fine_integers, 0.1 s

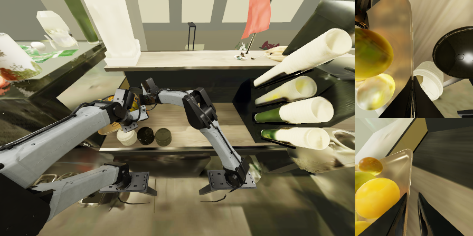R 455 248 98, 42 72 -56, 56 -68 -46, 22. L 257 256 117, 46 22 -86, -72 -47 -51, 3. Camera -82 7 553, 65 -1 -76, -2 -100 0
45528,24822,9816,-22342,-5176,-8339,2195,25676,25638,11715,-23387,12961,-4243,260

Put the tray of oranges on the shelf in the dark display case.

44208,22570,13933,-22017,-4392,-8367,2190,25950,25501,11998,-23626,12684,-4554,0
